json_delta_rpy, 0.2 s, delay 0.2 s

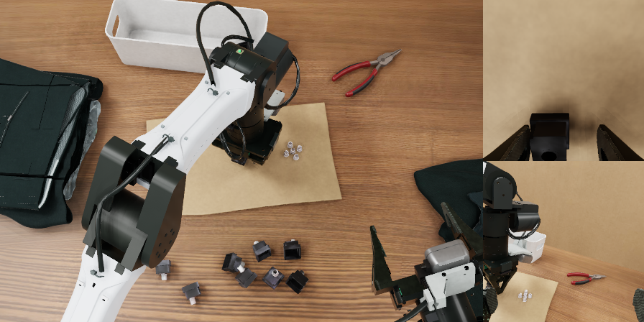R 237 -199 228, 96 28 4, 27 -95 16, 92. L 430 8 23, -1 0 -100, -40 -92 0, 45. Camera 6 -7 910, 42 2 -91, 1 -100 -2

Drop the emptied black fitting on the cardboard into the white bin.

{"left": {"position": {"x": 0.2, "y": -0.6, "z": 0.0}}}
